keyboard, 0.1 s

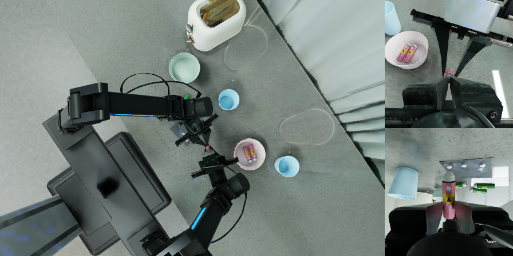R 60 1018 -15, -24 54 81, -93 12 -35, 17. L 48 997 6, 42 68 -60, -82 -1 -57, 3. Camera 1131, 0 100 6, 100 0 0

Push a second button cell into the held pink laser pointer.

R> f1 x17 L> f1 s1 x1
